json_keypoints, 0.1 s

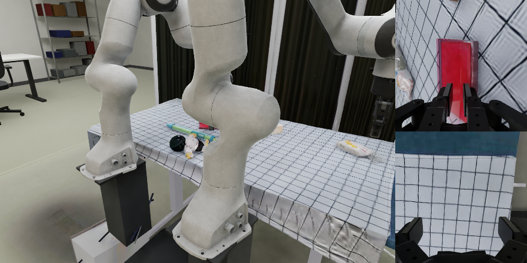R 371 -524 235, 0 0 -100, -100 -9 0, 85. L 499 175 43, 59 49 -65, -50 -41 -76, 14. Camera -482 -571 520, 70 60 -39, 65 -76 0
{"right": {"points": [370.7, -524.1, 355.1, 422.9, -519.9, 235.1, 318.5, -529.0, 235.1]}, "left": {"points": [428.4, 116.6, 120.6, 490.2, 168.1, 30.0, 507.3, 181.9, 55.8]}}

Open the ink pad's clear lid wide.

{"right": {"points": [370.5, -523.9, 355.0, 422.9, -519.7, 235.0, 318.3, -528.8, 235.0]}, "left": {"points": [436.6, 124.9, 132.2, 499.1, 175.7, 41.6, 516.3, 189.4, 67.5]}}
